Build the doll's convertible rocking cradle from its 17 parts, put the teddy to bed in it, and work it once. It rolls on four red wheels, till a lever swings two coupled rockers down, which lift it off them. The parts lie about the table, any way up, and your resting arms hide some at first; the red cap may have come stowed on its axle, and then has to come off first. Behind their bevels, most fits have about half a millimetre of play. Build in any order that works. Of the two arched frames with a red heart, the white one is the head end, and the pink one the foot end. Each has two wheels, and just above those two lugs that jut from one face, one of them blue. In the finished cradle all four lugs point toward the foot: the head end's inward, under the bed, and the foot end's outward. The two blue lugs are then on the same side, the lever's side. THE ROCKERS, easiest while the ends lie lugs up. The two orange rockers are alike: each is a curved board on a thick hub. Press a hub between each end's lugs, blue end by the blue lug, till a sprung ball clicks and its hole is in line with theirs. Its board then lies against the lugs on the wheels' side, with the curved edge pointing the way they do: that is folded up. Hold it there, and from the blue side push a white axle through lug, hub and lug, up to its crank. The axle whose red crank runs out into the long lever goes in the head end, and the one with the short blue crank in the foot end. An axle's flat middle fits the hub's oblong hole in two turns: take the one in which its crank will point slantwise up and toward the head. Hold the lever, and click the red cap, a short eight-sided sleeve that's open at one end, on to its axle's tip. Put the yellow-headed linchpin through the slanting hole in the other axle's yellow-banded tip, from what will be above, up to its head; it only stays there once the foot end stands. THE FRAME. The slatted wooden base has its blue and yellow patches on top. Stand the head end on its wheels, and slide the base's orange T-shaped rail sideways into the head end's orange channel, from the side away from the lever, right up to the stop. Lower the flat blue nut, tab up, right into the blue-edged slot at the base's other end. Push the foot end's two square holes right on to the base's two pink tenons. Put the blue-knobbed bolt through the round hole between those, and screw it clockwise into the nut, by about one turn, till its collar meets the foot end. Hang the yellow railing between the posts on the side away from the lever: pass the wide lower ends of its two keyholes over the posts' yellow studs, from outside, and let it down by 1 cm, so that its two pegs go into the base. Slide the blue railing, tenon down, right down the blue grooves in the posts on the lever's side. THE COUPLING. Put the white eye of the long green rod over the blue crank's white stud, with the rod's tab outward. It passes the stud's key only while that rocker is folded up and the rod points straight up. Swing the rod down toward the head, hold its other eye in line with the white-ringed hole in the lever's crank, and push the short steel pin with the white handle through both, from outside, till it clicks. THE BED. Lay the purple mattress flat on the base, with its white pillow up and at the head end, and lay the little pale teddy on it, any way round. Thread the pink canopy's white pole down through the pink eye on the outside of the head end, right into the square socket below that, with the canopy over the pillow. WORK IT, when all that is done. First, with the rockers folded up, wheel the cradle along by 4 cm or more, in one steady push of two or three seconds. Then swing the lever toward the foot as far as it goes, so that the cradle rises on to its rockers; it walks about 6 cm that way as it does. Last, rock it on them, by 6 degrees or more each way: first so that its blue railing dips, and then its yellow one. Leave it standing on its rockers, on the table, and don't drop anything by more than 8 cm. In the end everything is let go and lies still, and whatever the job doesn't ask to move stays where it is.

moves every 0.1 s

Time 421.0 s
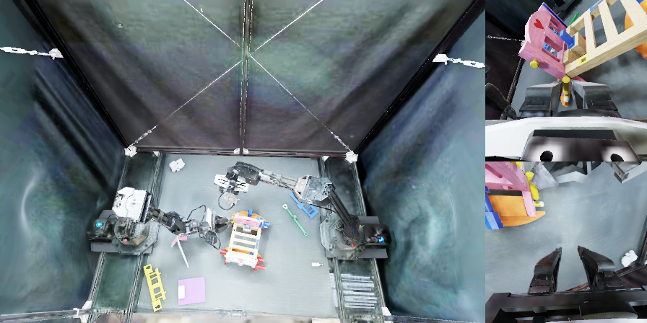C562 R488787357477596487404479518031 L498789327592533522508431572010

L501506505
L501504503
L500502501
hold
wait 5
L500501500500500500517
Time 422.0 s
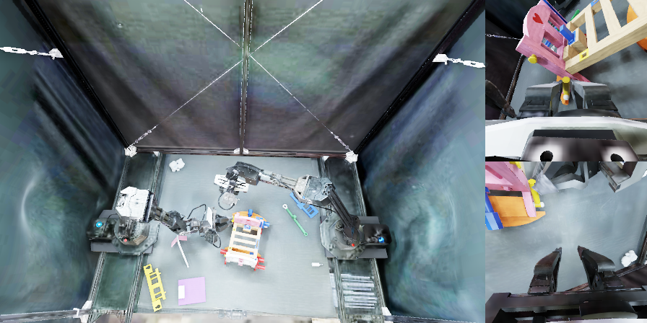C562 R488787357477596487404479518031 L498790328592533522508431572011

L500501500500500500517
L500500500500500500513
hold
hold
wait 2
L492497498
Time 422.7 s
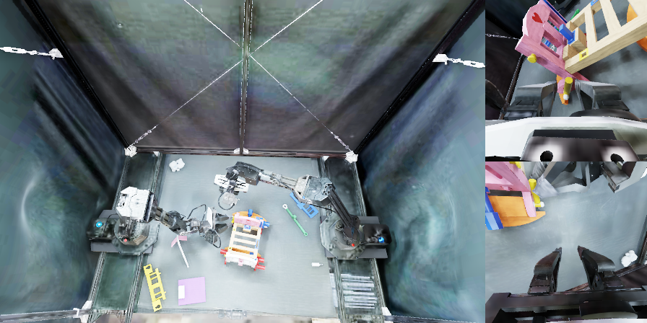C562 R488787357476596487404479518031 L498790328592534522508431572025

L484494496
L478491494
L475491491
L483494493
L490497496
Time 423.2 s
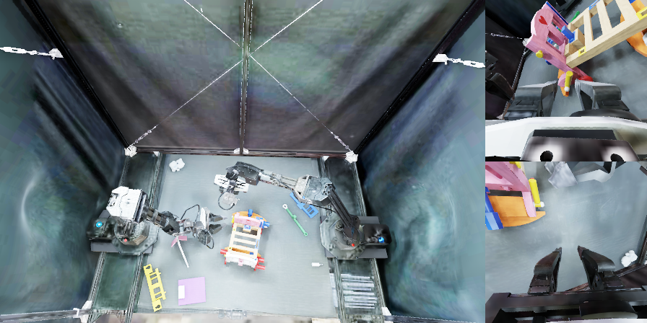C562 R488787357476596487404479518031 L491787326592533522507432573025

L495499498
L495500498
L496501498
L497500498
L497500499
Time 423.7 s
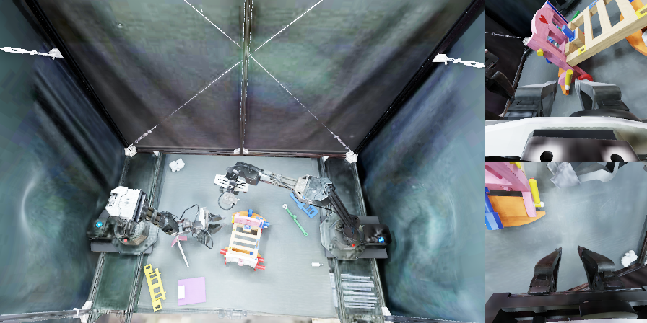C562 R488787357476596487404479518031 L490787326592533522507432573025

L498500498
L499500498
hold
hold
hold
hold
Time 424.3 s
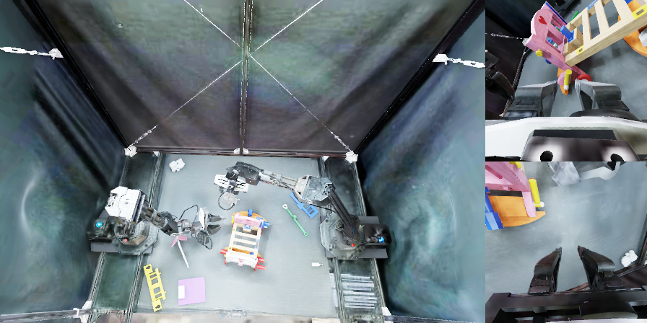C562 R488787357476596487404479518031 L490787326592533522508432573025

R514497492492497503500 L490490501500499500537
R528491486484494507500 L478480503500499499537
R548486481474492510500 L475479494494501500524
R561483480468492512500 L478484485488502502506
R566482476464491512500 L495499465475504507500
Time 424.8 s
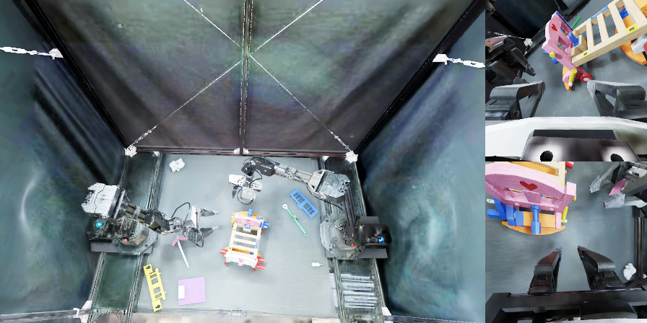C562 R503781349468583455405470512031 L482780323592536518508439579061

R567482471462491512500 L510511450466506511500
R559484471466491511500 L518515438462505517500
R552486475470492509500 L518512435462503520500
R537491481478495506500 L511507433473505525500
R527496486484497503500 L505504435485510528500
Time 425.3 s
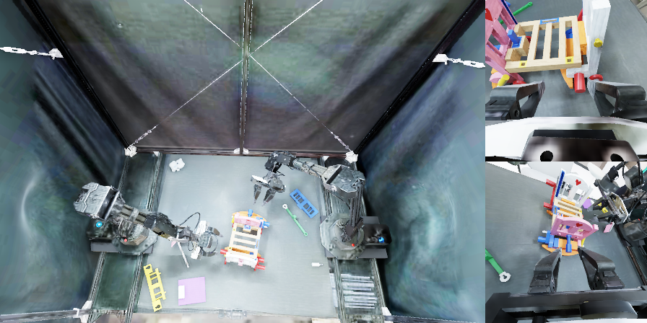C562 R524773339465553422409461514031 L486787297576564488522491597061

R516499492491499501500 L495496437492513529500
R509502496494500500500 L487491441495512530500
R505503498496500499500 L479485455496499532500
R505504498497500499500 L474482465497486534500
R505504499 L469487475502480534500
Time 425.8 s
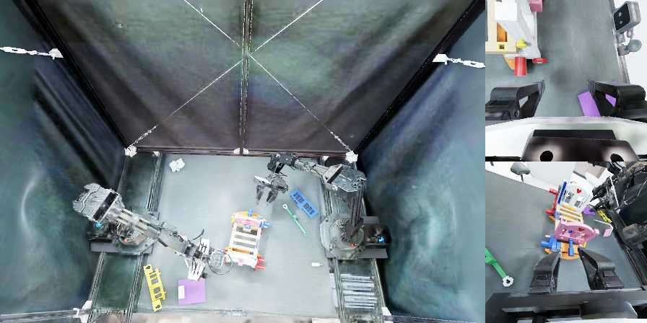C562 R526772338465549420409460515031 L477784276541589479522513597061

R505505499497500498500 L466494479505480534500
R503504499 L468498485508482529500
R502504499 L472498490511484525500
R501504499 L481497494510489516500
R501503500 L489497497507493510500
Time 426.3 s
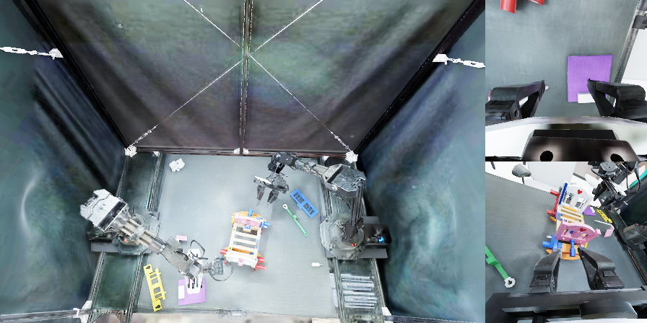C562 R527773338466548419409461516031 L462783270502600497488503599061

L497496498504497505500
L502497499
L504497499
L505498499
L505498499
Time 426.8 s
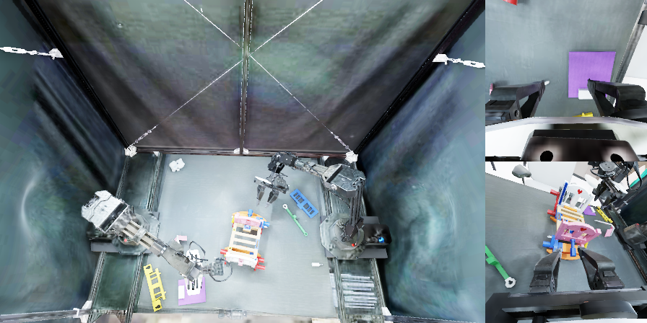C562 R527773338466547419409462516031 L461783270499600499487501599061

L504498499
L503498499
L502499500
hold
hold
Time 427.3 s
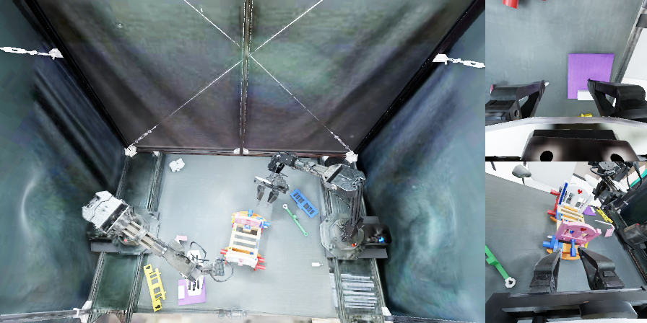C562 R527773338466547419409462516031 L462783270499600500487500599061

hold
L492504492
L484507484
L472512472
L464516467
L463520468
